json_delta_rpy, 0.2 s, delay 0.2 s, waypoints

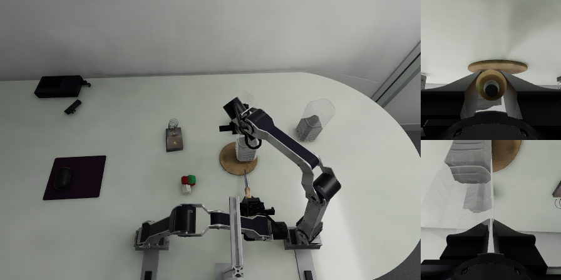R 379 -57 237, 55 3 -84, -8 100 -1, 2. L 144 -94 65, 79 1 -61, -2 100 -1, 24. Camera -127 41 989, 51 2 -86, 0 -100 -2

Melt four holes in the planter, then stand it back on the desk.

{"right": {"position": {"x": 21.4, "y": -27.4, "z": 11.7}, "rotation": {"roll": 0.6, "pitch": -0.8, "yaw": -0.1}, "grip": 0.00}, "left": {"position": {"x": -4.7, "y": -0.9, "z": -2.2}, "rotation": {"roll": 0.8, "pitch": 0.1, "yaw": -0.4}, "grip": 0.00}}
